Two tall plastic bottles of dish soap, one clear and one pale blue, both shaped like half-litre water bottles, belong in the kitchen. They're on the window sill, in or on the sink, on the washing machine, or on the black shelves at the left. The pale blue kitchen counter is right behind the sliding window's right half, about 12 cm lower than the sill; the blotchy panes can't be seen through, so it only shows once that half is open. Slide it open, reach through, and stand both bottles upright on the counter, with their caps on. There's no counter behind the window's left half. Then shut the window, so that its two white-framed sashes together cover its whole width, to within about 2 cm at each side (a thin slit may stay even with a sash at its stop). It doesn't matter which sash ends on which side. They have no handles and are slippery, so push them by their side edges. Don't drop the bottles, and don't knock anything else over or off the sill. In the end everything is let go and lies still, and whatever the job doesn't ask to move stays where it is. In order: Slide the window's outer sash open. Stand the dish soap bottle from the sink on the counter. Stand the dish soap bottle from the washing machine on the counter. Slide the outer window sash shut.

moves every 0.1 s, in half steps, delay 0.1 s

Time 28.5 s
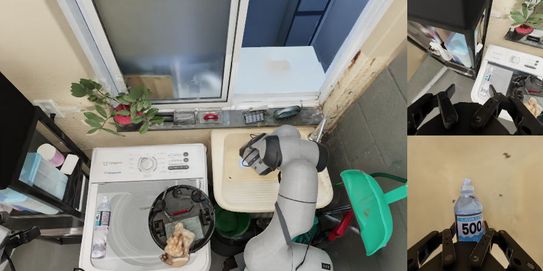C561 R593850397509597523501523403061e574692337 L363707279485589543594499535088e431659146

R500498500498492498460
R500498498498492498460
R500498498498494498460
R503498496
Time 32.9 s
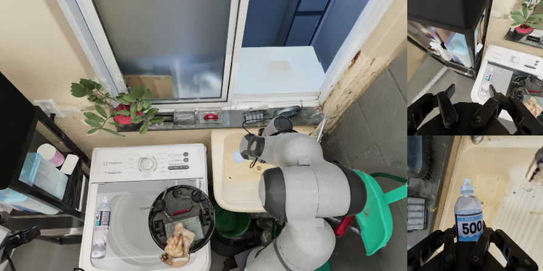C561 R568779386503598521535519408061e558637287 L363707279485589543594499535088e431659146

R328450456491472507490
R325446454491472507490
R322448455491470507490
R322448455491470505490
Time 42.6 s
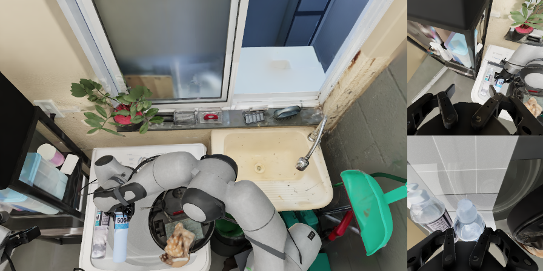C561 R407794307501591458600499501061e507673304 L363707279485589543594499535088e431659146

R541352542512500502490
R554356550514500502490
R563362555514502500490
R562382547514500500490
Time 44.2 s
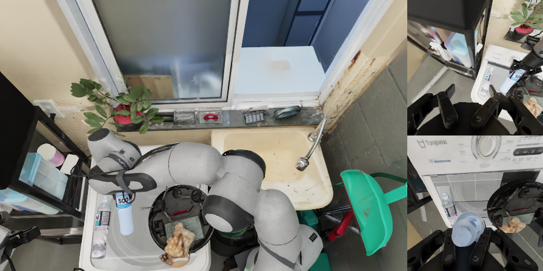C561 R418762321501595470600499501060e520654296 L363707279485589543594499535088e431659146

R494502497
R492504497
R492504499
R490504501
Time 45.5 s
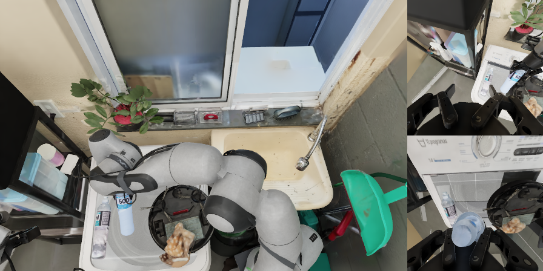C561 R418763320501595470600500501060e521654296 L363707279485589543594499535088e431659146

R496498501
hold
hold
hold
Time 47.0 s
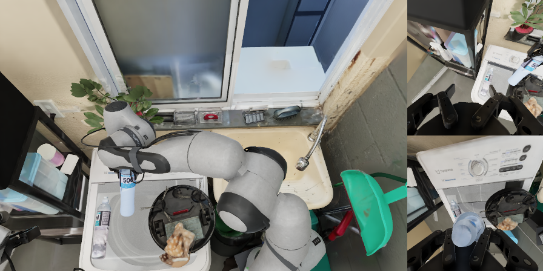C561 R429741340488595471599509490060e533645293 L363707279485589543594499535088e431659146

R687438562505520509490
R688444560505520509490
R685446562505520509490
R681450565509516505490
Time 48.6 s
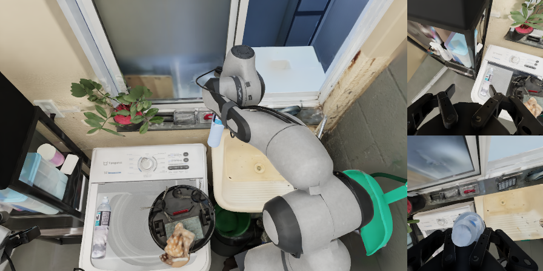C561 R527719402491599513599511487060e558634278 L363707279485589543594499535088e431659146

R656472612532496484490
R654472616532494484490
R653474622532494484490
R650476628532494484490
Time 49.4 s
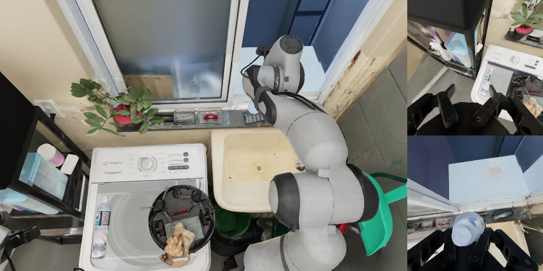C561 R569713436501591541600502493060e563639292 L363707279485589543594499535088e431659146

R579490691513498492490
R552500705509498495490
R534512707505498497490
R520512660
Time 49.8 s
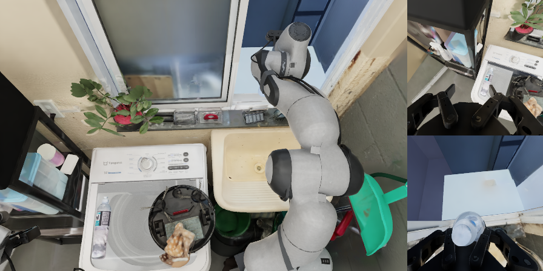C561 R577715456502591542600501493060e565649308 L363707279485589543594499535088e431659146

R515528652508498497490
R515536641508498497490
R513584609506498499490
R513630585
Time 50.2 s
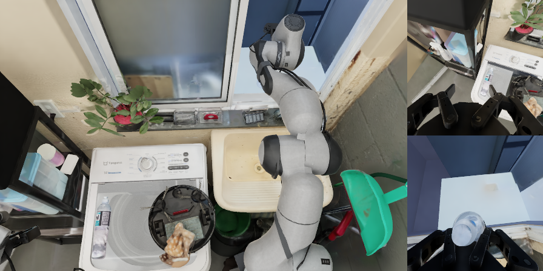C561 R578726475502590543600501493060e566667326 L363707279485589543594499535088e431659146

R508656556
R507658539506498497490
R504632527506498497490
R502608516506498497490
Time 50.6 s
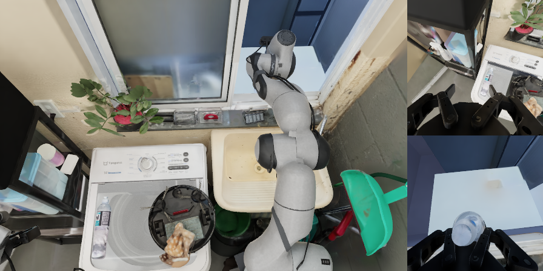C561 R579752480503591542600500493060e567679333 L363707279485589543594499535088e431659146

R501576510506498497490
R499556508508498499490
R497536506506498499490
R497526504506498499490
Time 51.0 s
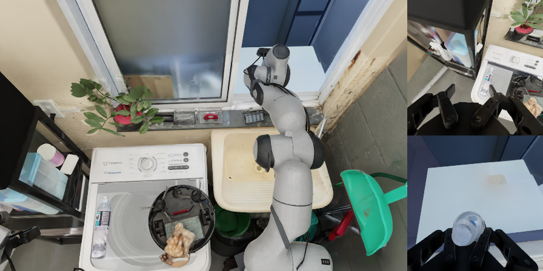C561 R579763480503590543600500493060e567684335 L363707279485589543594499535088e431659146

R497510504506498499490
R497500506506498499490
R497492506506498499490
R499488504506498497490
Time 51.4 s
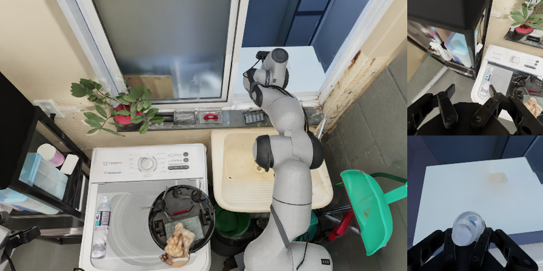C561 R579765480503590543600500493060e567685335 L363707279485589543594499535088e431659146

R499488504506498497490
R499490504505498497490
R498492500
R498494498
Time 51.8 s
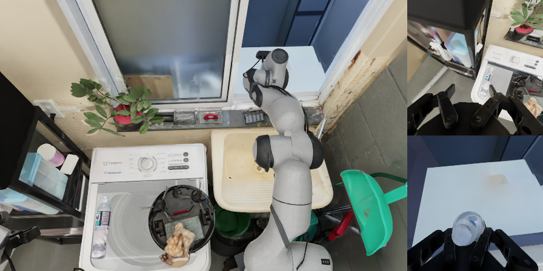C561 R579765481503589545600500494060e567685335 L363707279485589543594499535088e431659146

R499494496
R501494494
R503494494
R505496495
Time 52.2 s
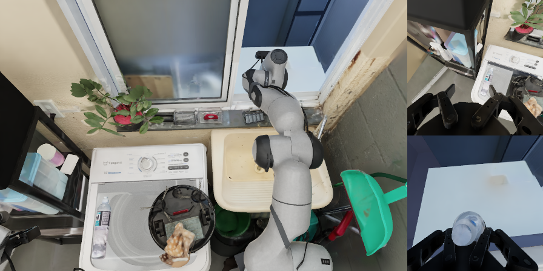C561 R578764481503589545600500494060e567684335 L363707279485589543594499535088e431659146

R505498497
R503500496
hold
hold
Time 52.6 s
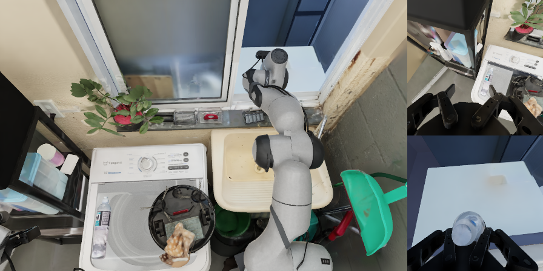C561 R579764481504589545600499494060e566684335 L363707279485589543594499535088e431659146

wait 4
R502504502
R502510502
R502514502
R500518502
R499518504
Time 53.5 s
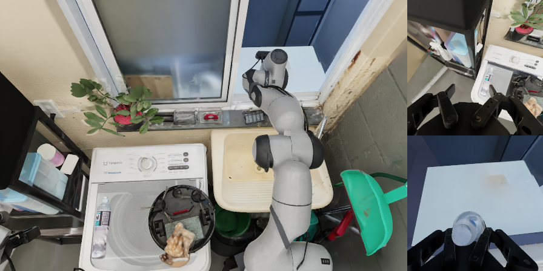C561 R579765480504590544600499494060e566683335 L363707279485589543594499535088e431659146

R501518506
R501514508502500500529
R501510508504500501529
R501510510504500501529
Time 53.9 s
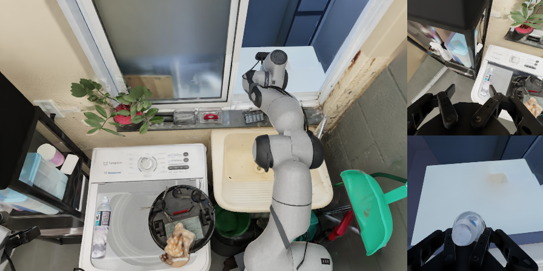C561 R579765480504589545600499494068e566683335 L363707279485589543594499535088e431659146

R499514506502500502521
R500516502500500502512
R500518502
R500516502
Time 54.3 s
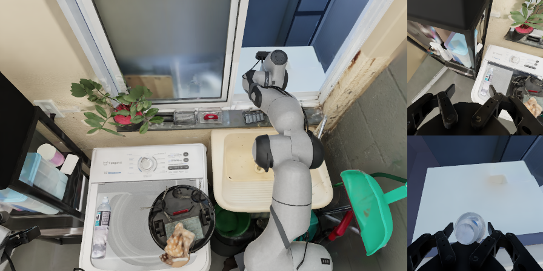C561 R579766481504589545600499494089e566684335 L363707279485589543594499535088e431659146

R500514502
R499510504
R501504504
R501500504
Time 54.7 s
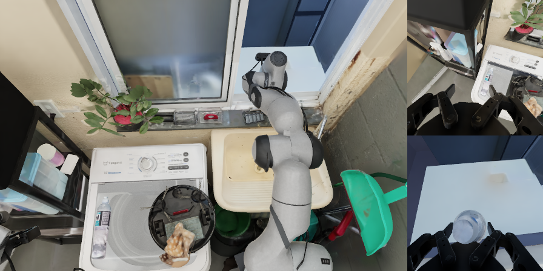C561 R579767480504589545600499493089e566684335 L363707279485589543594499535088e431659146

R499498504
R499496504
R497486495
R496474485
R496458469
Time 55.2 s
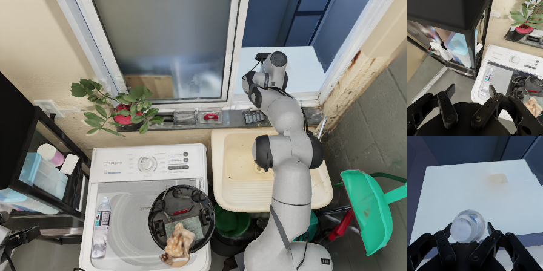C561 R579766481504589546600499494089e567683335 L363707279485589543594499535088e431659146

R494442453
R492420428
R490406410
R488390385
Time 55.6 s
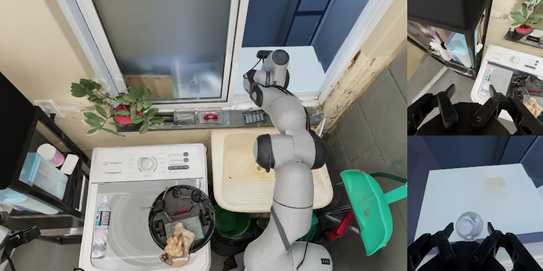C561 R579756477504588548600500494089e566674330 L363707279485589543594499535088e431659146

R484380367494500501500
R473380343492500501494
R466384324492502501494
R455412316487504504500
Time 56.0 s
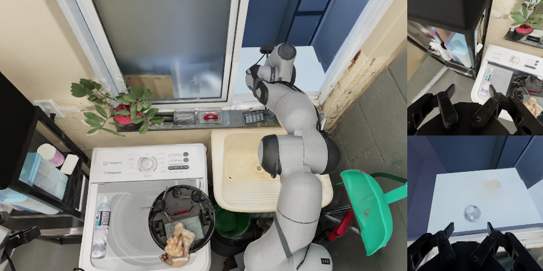C561 R577740466502588548600500494082e565659319 L363707279485589543594499535088e431659146

R449440313483508506500
R451474328481512507500
R457496347479514507500
R469508377483514506500
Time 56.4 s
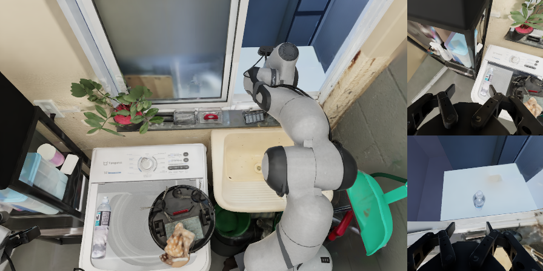C561 R568731446499591542600505492082e563645304 L363707279485589543594499535088e431659146

R481510403485512504500
R494508428488510500500
R503504446490508499500
R508500457492506499500
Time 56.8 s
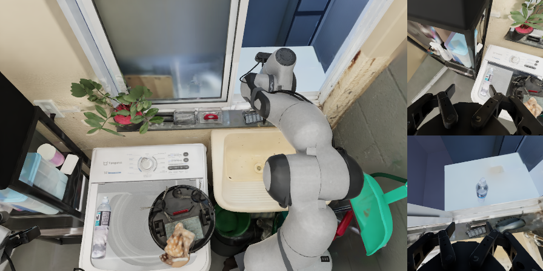C561 R565733440498592540599506489082e562642299 L363707279485589543594499535088e431659146

R509498463494506497500
R509498465494506497500
R507498465494506497500
R506496471494504497500
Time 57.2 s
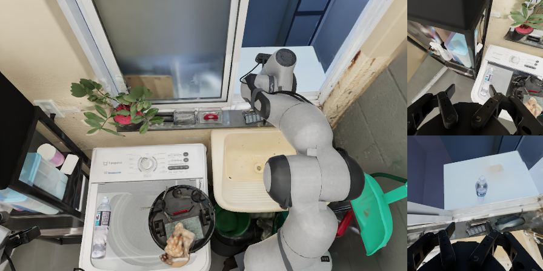C561 R566733438499592538599506488082e562641298 L363707279485589543594499535088e431659146

R503496478
R502498488
hold
hold
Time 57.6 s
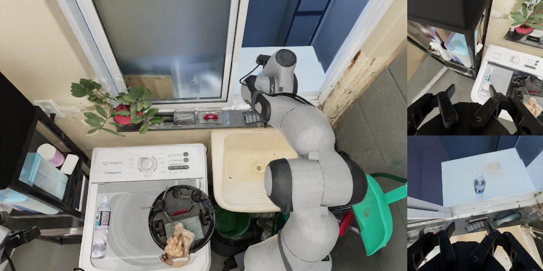C561 R566732434500593537599505487082e562640296 L363707279485589543594499535088e431659146

R499504504
R499502506
R501500506
R501500506
R501500506
R501500506
R501500508
R501500508
R501500508
R501500508
R499502506
R499502506
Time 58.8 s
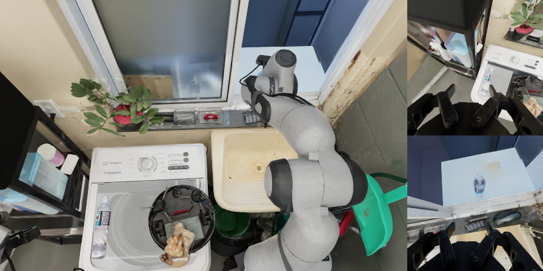C561 R566732434500593537599505487082e562640296 L363707279485589543594499535088e431659146

R499502504
hold
hold
hold
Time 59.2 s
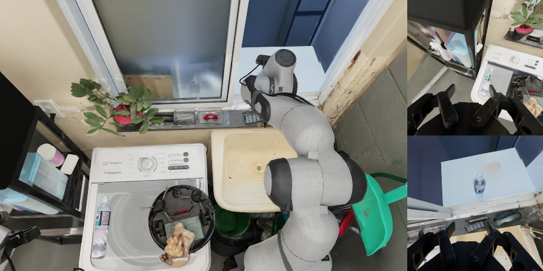C561 R566732435500593537599505487082e562640296 L363707279485589543594499535088e431659146

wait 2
R490504484499502504500
R482510471497504506500
R458520440491508509500
R438528409486512512500
R409534370481516518500
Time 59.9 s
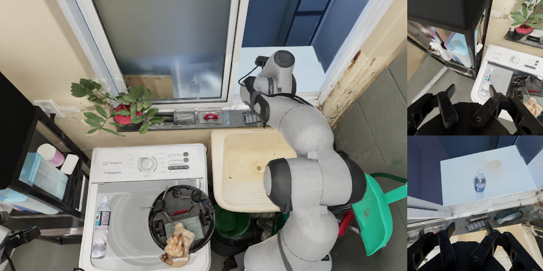C561 R563735432500594534599506484082e561640294 L363707279485589543594499535088e431659146

R393534342479518521500
R379532326477520523500
R372532319475522523500
R367530320475520523500
